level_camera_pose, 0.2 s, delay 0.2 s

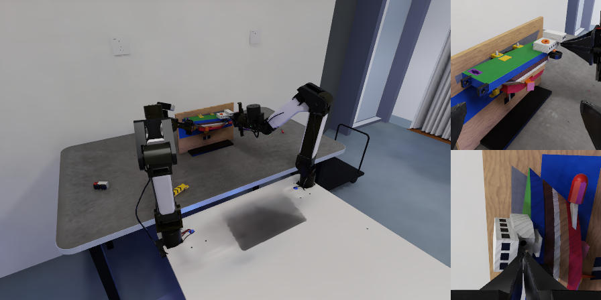R 28 475 1170, -57 13 81, 8 99 -11, 0. L -173 414 961, 41 23 88, 90 0 -43, 88. Camera 666, 0 49 87, 100 0 0
R507619542443513581508599489000 L457604490541523588590500457088

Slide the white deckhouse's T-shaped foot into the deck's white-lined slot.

R506619544442513580508599489000 L457604490542523588590500457088
